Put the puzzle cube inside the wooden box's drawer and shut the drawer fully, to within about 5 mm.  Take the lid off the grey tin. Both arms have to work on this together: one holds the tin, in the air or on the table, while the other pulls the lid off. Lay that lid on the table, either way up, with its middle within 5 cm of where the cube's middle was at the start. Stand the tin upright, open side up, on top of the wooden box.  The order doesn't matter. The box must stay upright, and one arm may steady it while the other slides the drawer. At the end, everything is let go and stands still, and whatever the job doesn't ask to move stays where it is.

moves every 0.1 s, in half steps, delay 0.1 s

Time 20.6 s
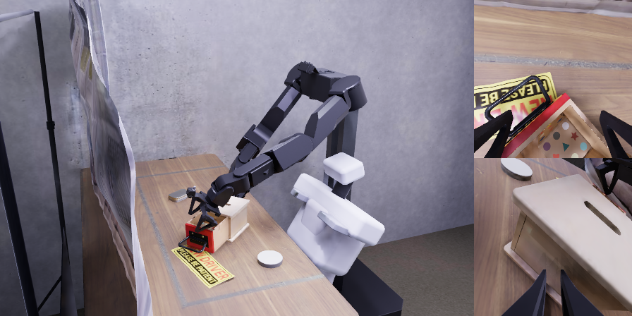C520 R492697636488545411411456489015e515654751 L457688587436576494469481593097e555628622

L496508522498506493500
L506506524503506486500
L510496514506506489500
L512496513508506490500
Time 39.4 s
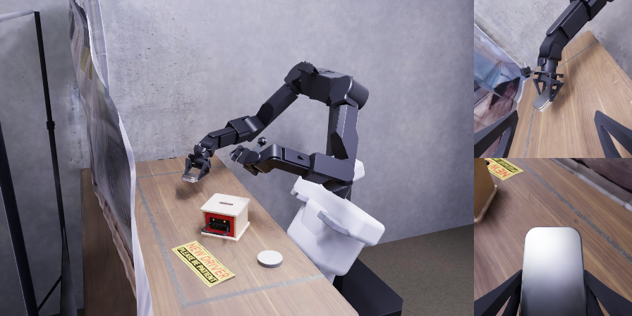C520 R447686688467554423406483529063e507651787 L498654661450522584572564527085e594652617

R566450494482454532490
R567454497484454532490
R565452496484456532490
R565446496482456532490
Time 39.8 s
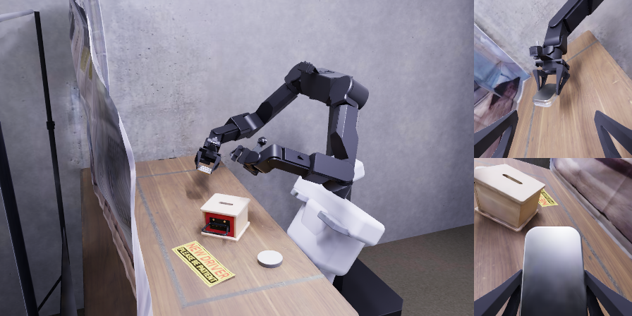C520 R462677686485536408407464501063e507649795 L498654661450522584572564527085e594652617

R562440493481454534490 L482502519
R562442493483454534490 L464504536
R551454495486464527490 L454502551
R542462496488472521490e490484503 L454510558
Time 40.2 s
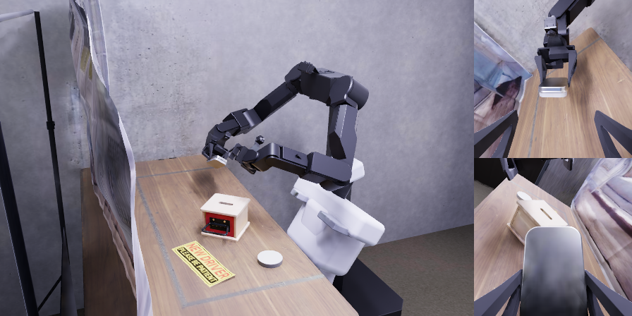C520 R475666684510523403421443479063e504644798 L494653663448522583571566526085e591652618

R522482499495486513490 L473512535
R504490501 L488508515
R497494503 L497506503
R494496504 L497506501
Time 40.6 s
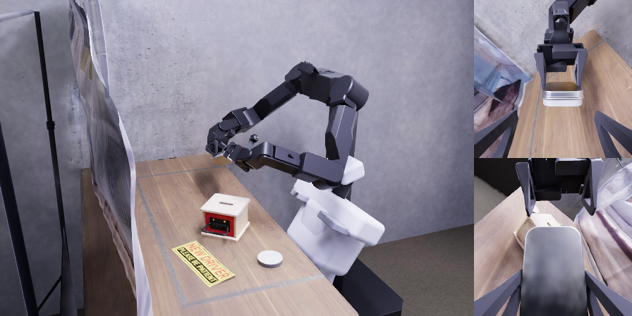C520 R479663683517520404427436474063e503642798 L490654669449522583571565526085e586654622

R494496504 L497506501
R496498505 L497506501
L497504501
L499504504
L499502504
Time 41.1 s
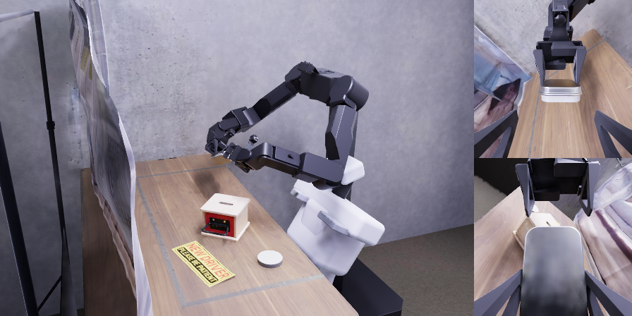C520 R479663684517520404428436474063e503642798 L489655669449522583571565527085e586654622

L501500504
hold
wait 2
L493508512
L485518524
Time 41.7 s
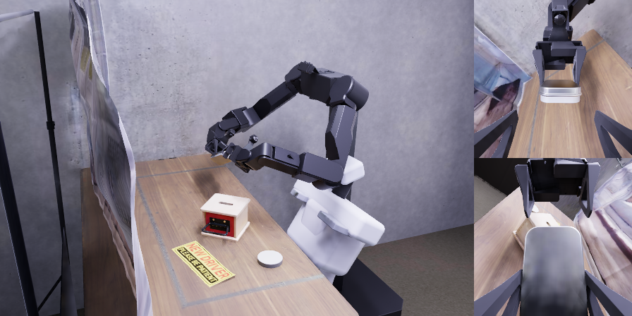C520 R479663684517520404428436474063e503642798 L489655669449522583571565527085e585655622

L482526532500500500500
L480526531
L480524525500500500495
L481524523500500500495
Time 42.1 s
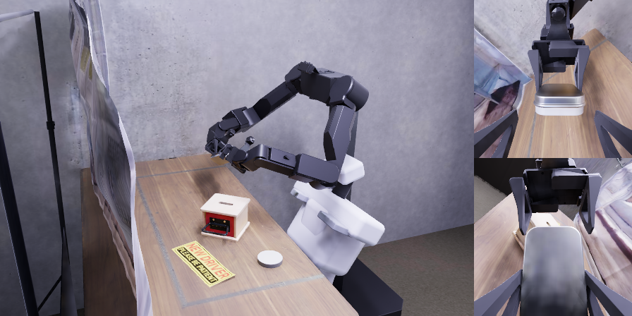C520 R479663684517520404428436474063e503642798 L485658675449521583571566527084e582656625

L480520520500500500495
L479516518
L485510512
L495504502
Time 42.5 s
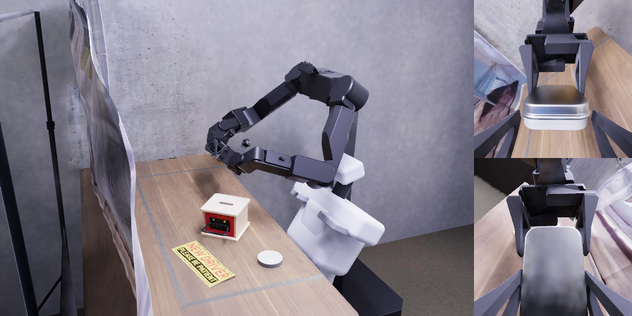C520 R479663684517520404428436474063e503642798 L482662679449521583571566527079e579657628

L499502496
L499500496
L499502496
L499502496
L499502496
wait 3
L500500500500500500470
L500498500500500500470
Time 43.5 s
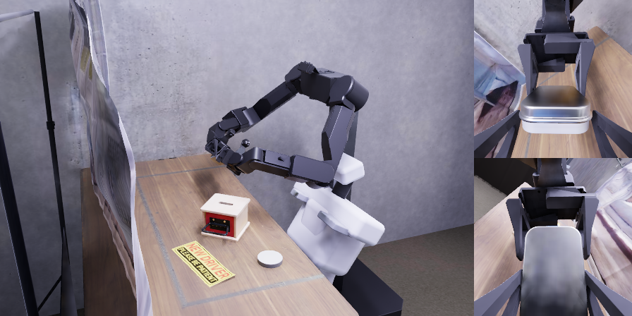C520 R479663684517520404428436474063e503642798 L481662679449521583571566527073e578658629

L500498500500500500482
L500498500500500500491
L500498500500500500491
L500498500500500500491
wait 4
R505490510
R507480522
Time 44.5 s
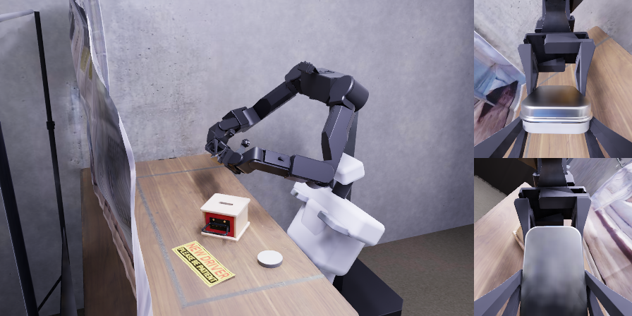C520 R479663684517520404428436474063e503642799 L481662679449521583571566527058e578657629

R509472539
R504470548
R504484531
R505494508
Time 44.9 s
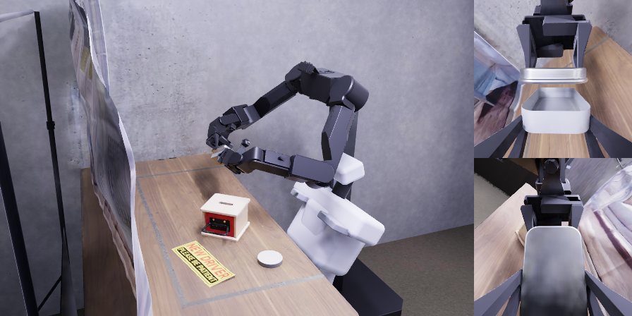C520 R479658690517521404429435473063e503640805 L481662680449521584571565527058e578657629

R506500496
R506498494
R506498496
R506498496
R503500497
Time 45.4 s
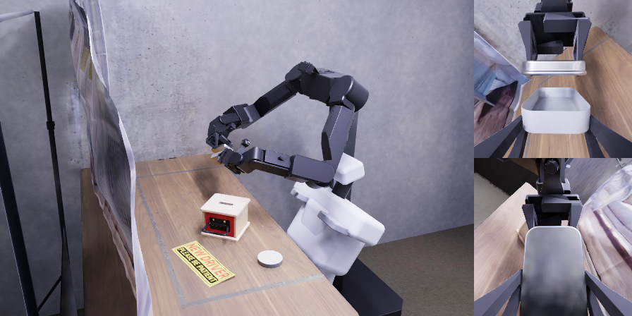C520 R479658692516521404429435474063e504639807 L481662680449521584571565527058e578657629

R503498497
R501498496
R501498496
R501500496
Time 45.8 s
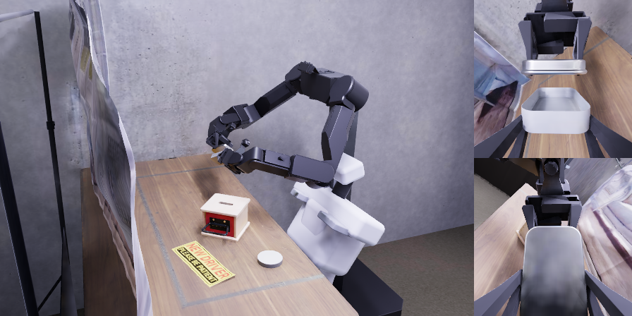C520 R479658692516521404428436474063e504640807 L481662680449521584571565527058e578657629

hold
hold
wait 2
R480512527 L516492480503498499490
R461522554501502498490 L531482462
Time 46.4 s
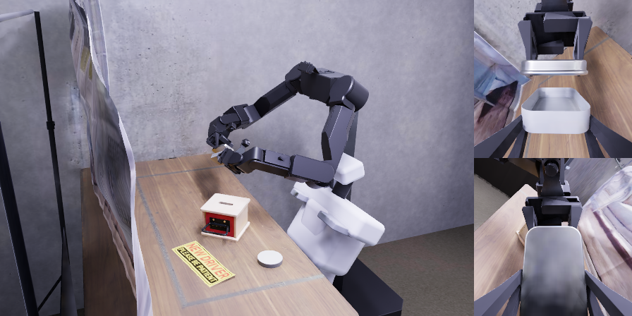C520 R480658691517520404428436474063e504640806 L481662680449521584571565527058e578657629

R425552566514526486490 L530488428513484494490
R399574572525548473490 L527506408524472487490
R404578559524556464490 L528526389535462481490
R412576549523558461490 L527534372540456478490
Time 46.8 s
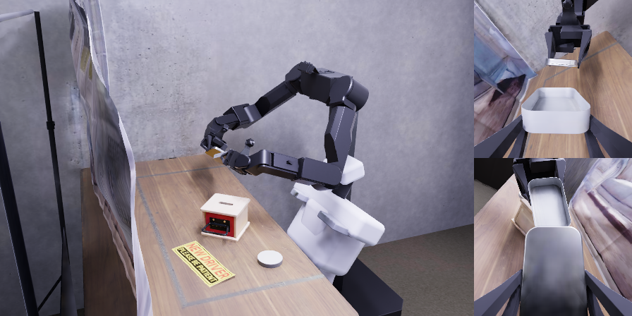C520 R469665700503525403416447484063e506641810 L486659667441513579570558542058e587660627

R411572546522558463490 L525536354542452477490
R413572541520558463490 L527536355543452475490
R419570535521558461490 L524534358543452475490
R421572535521558461490 L524532364544452478490e541518517
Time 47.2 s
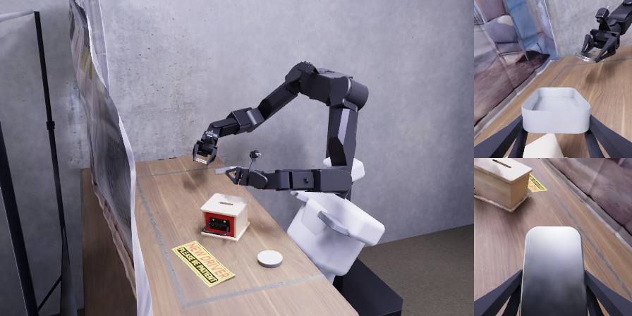C520 R452678708474544414405472515063e510647810 L490663639420505559558530576058e598666631

R420572539520556463490 L521538390540460483490e532512512
R420572539521558461490 L525552409531468479490
R420572539521556461490 L519556437522478487490
R422562533517554464490 L512560466508490495490
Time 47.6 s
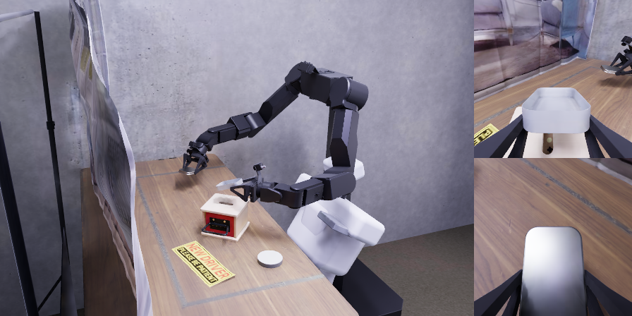C520 R438693716458566437413493550063e511651802 L493668619407502538538504592058e603669634

R435558527513540475490e481496436 L508562490505498493490
R457568518508526484490 L507560498505498493490
R481574518508514490490 L505538498
R492570521506506494490 L509524499
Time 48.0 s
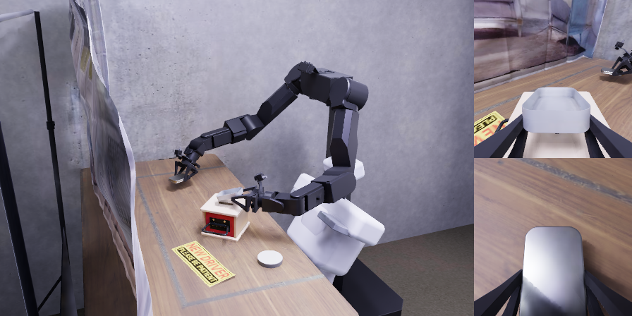C520 R428704718456575451427501568063e508651791 L494676616406501535535500594058e603669634

R493540519505504498490 L506514500
R493518514506502500490 L506512500
R494500504 L506512500
R494498504 L506512500
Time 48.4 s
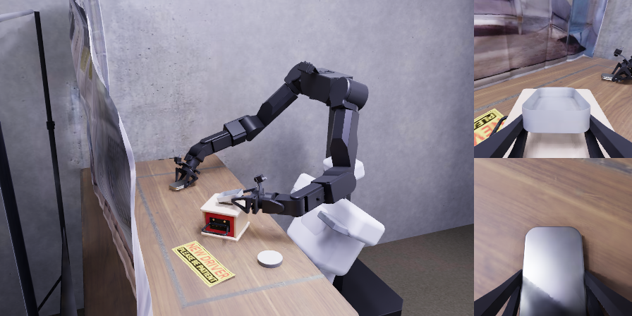C520 R428711720456577453428502570063e508652789 L494677616406502535535500594058e603669634

R494498504 L506512500
R492498504 L504508499
R494498504 L503502499
R496500505
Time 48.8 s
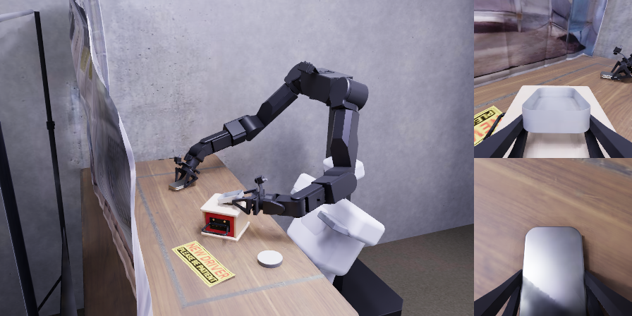C520 R428711720456577454428501569063e508651788 L494678617406502535535499594058e604669634

R499502504
R499502504
R499502504
hold
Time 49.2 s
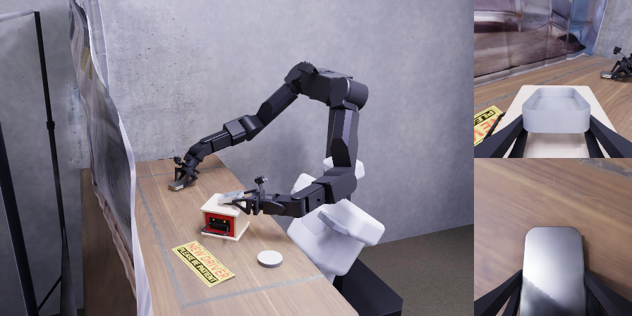C520 R428711720456577454428500570063e507651788 L495678616406502535535499594058e604669634

hold
hold
R499500502500500500528 L501500498499500502533
R500500500500500500528 L501500498499500502533
R499500502500500500521 L500502500498502499525
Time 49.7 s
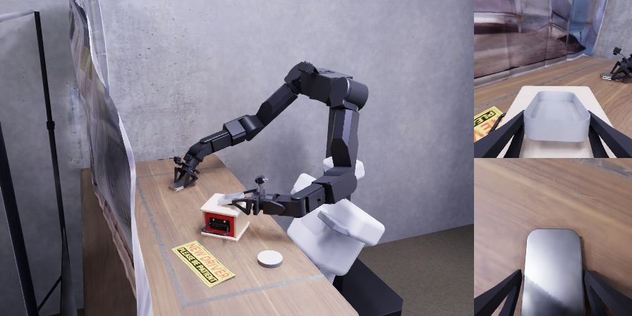C520 R428711720456577454428500570077e507651788 L495678616406502535535499594074e604669634

L499502502500502500507
hold
hold
hold
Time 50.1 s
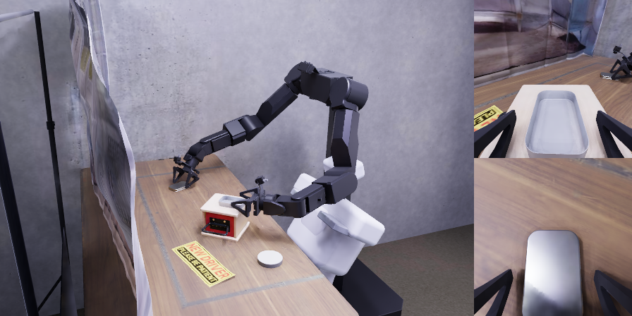C520 R427711720456577454428500570089e507651788 L495678616406502535535500594089e604669633

hold
hold
R508474507 L522494491
R514448514 L547486481
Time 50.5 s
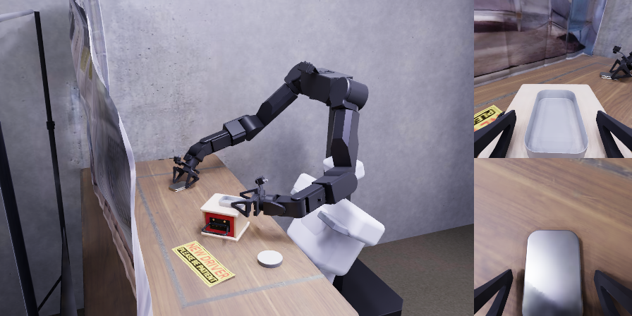C520 R428711721457578455428500570089e508651789 L495679616407503536536499593089e605669633

R524402517494498504500 L576468468
R532382529494500504500 L591454461
R532388524494498506500 L576450466
R529402513493496508500 L560454475
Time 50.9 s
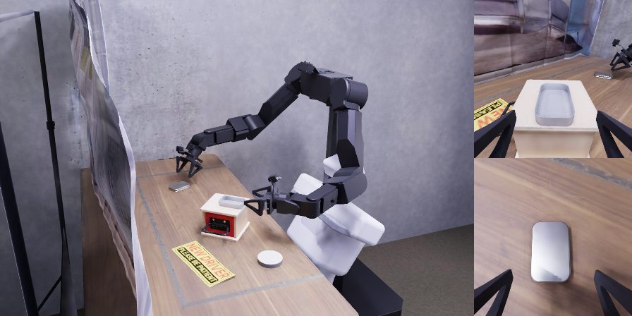C520 R432697727457580457429500571089e511653798 L509674611407503536536498593089e614668632

R519442501494496506500 L533470491
R511474498494496504500 L513488498e522492493
R509494499 L503494503e510496495
R508496501 L504498506
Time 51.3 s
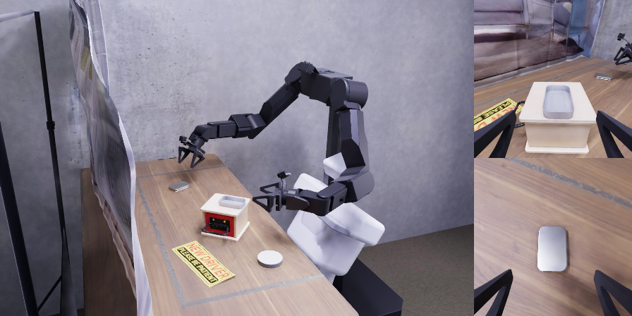C520 R434688727456578455428499570089e512653803 L514669608406503535535499594089e620666630

R506494500 L502496505
R504492499 L503498503
R504494501 L503498503
R501496503
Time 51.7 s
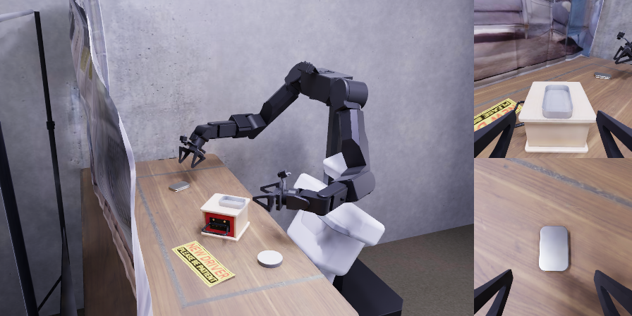C520 R435687727456577454428500570089e513653803 L514669608406503535535500594089e621666630

hold
hold
hold
hold
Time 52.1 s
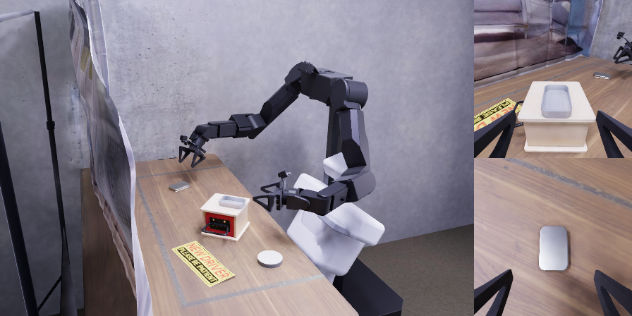C520 R435687728456577454428500570089e513653804 L515669608406503535535500594089e621666630

hold
hold
hold
hold
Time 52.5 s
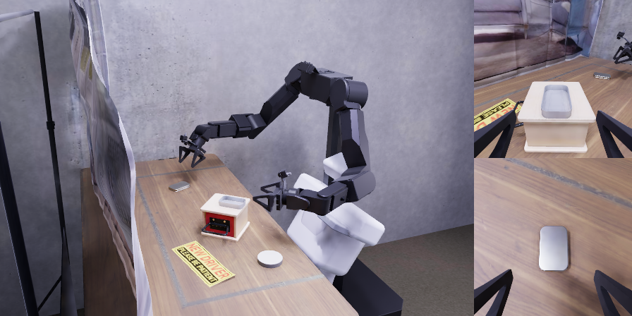C520 R435687728456577454428500570089e513653804 L515669608406503535535500594089e621666630

hold
hold
hold
hold
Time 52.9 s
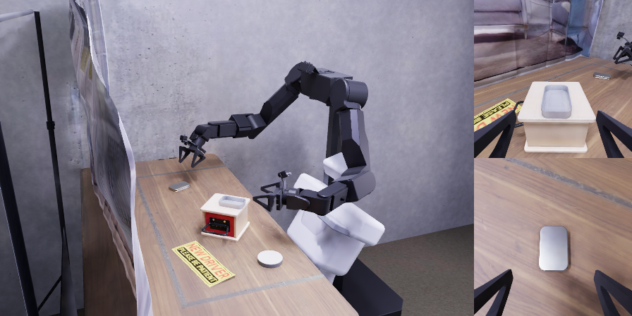C520 R435687728456577454428500570089e513653804 L515669608406503535535500594089e621666630

hold
hold
hold
hold
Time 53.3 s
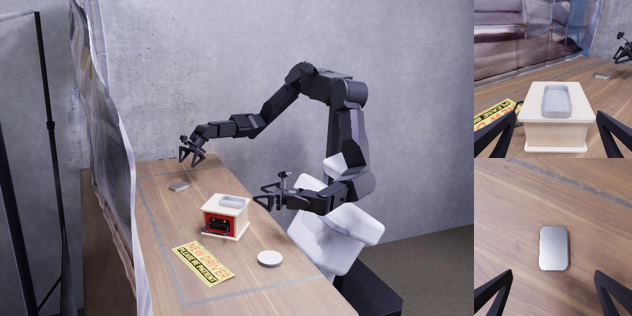C520 R435687728456577454428500570089e513653804 L515669608406503535535500594089e621666630

done
